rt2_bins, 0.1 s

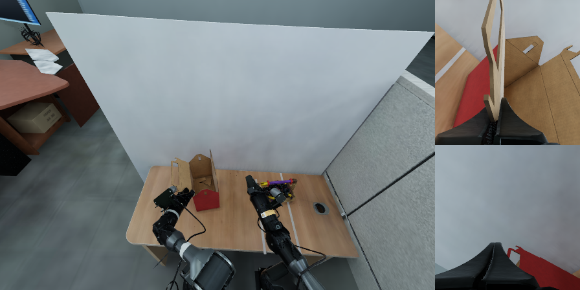R 274 -35 335, 92 38 11, 29 -44 -85, 0. L 275 234 192, 92 -14 -38, 19 -68 71, 3. Camera -120 79 924, 69 3 -72, 8 -100 3

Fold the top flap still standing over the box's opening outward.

0 128 128 128 128 128 128 255 129 127 128 129 128 129 255
